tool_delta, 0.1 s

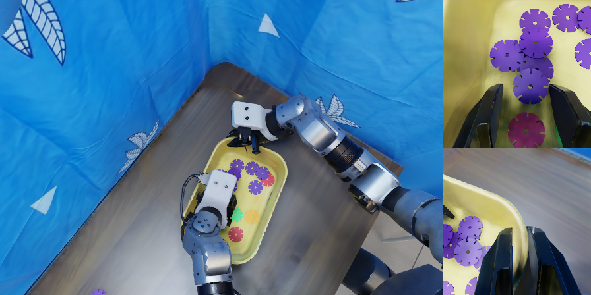R 22 696 242, -74 66 -9, -1 12 99, 11. L 3 740 134, 24 78 58, 93 -1 -36, 41. Camera 755, 0 95 31, 100 0 0

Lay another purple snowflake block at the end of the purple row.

R497499501501499501489 L493503503499498500493
